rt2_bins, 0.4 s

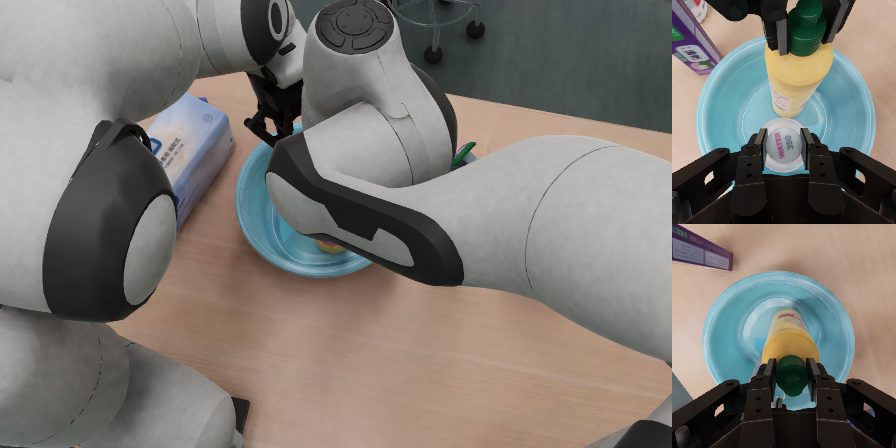R 338 100 233, 3 7 -100, -91 41 0, 27. L 402 155 188, -26 -31 -91, -76 65 0, 29. Camera -59 11 1061, 37 8 -92, 21 -98 0

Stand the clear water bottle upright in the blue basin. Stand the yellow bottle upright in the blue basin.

0 127 127 129 128 128 128 254 127 128 128 128 128 128 254
